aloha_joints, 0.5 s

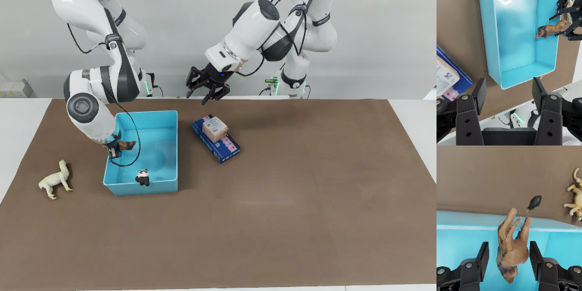R joints -14 12 22 -113 -7 102 89, 484 -353 109, -35 -11 -93, -90 -21 37, 50. L joints -21 -5 -24 -118 -36 134 -22, 418 -64 274, 3 -55 -83, 0 -83 55, 56. Camera 1044 -27 873, -59 4 -81, 3 100 3
[-0.375, -0.083, -0.417, -2.064, -0.624, 2.335, -0.390, 0.64, -0.241, 0.201, 0.379, -1.974, -0.117, 1.776, 1.562, 0.57]

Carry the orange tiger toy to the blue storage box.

[-0.375, -0.083, -0.417, -2.064, -0.624, 2.335, -0.390, 0.63, -0.310, 0.054, 0.369, -1.976, 0.004, 1.683, 1.417, 0.48]
